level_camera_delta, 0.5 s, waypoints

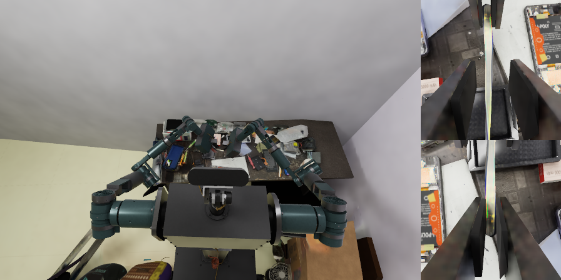R 80 1176 651, -39 92 8, 20 0 98, 7. L 19 1170 662, 54 83 -13, -23 0 -97, 24. Camera 1274, -1 85 53, 100 1 0

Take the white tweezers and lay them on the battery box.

R500500500500500500493 L500500501500500501476
